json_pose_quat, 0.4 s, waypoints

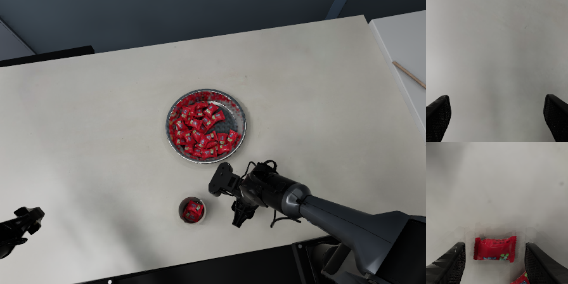R 182 -141 37, -1 -1 -100, 78 -62 0, 53. L 202 367 160, 42 4 -91, 40 -90 14, 84. Camera 115 -43 760, 31 -5 -95, -18 -98 -1
{"right": {"position": [0.182, -0.141, 0.037], "rotation": [0.002, 0.900, 0.435, -0.005], "gripper": 0.053}, "left": {"position": [0.202, 0.367, 0.160], "rotation": [0.026, 0.952, 0.218, 0.214], "gripper": 0.084}}

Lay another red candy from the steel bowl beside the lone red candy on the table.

{"right": {"position": [0.311, -0.100, 0.061], "rotation": [0.005, 0.770, 0.638, 0.003], "gripper": 0.052}, "left": {"rotation": [0.025, 0.952, 0.218, 0.213]}}
